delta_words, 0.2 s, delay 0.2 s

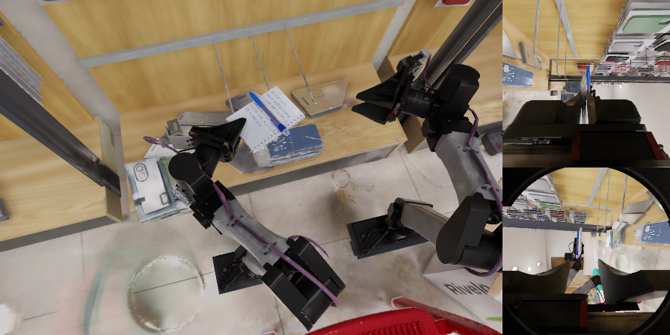R 251 662 424, -91 9 40, 13 99 9, 60. L -29 667 369, 36 1 93, -2 -100 2, 9. Camera 1076, 0 93 36, 100 0 0

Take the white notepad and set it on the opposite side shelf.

R left 12 near 9 tipnear 7 tipleft 7 close 1 L right 53 up 10 away 20 tipaway 1 cw 10 tipleft 1 close 9
